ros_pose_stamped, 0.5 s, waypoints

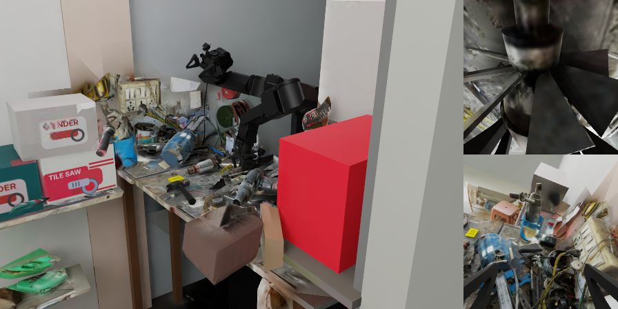R 341 -299 392, 93 1 -36, 12 -95 30, 99. L 377 141 30, 17 -2 -99, 2 100 -2, 51. Camera 1378 1548 740, -53 -78 -34, -83 56 0
right_pose: {position: {x: 0.3410, y: -0.2986, z: 0.3923}, orientation: {x: 0.814, y: 0.138, z: 0.556, w: 0.091}}
right_gripper: {position: 0.0993}
left_pose: {position: {x: 0.3766, y: 0.1410, z: 0.0301}, orientation: {x: 0.008, y: 0.996, z: -0.009, w: 0.083}}
left_gripper: {position: 0.0508}

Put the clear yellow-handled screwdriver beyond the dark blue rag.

right_gripper: {position: 0.0992}
left_pose: {position: {x: 0.3803, y: 0.1458, z: 0.0313}, orientation: {x: 0.005, y: 0.996, z: -0.004, w: 0.088}}
left_gripper: {position: 0.0694}
